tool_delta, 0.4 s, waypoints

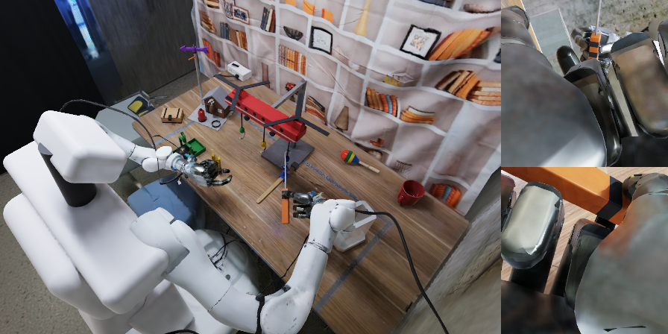R 123 968 606, -89 33 31, -41 -87 -27, 14, tips -39 -150 239, -39 -172 240, -18 -139 143, 9 -133 147, 29 -139 138. L -88 1032 746, 96 6 28, 28 -44 -86, 33, tips -14 153 233, -15 193 232, 1 151 133, 23 148 131, 42 154 122. Camera 1185, 0 80 60, 100 0 0

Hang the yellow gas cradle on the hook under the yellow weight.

R500500500500500500486t500500500i500500500r500500500 L511379424497492536502t500500500i500500500
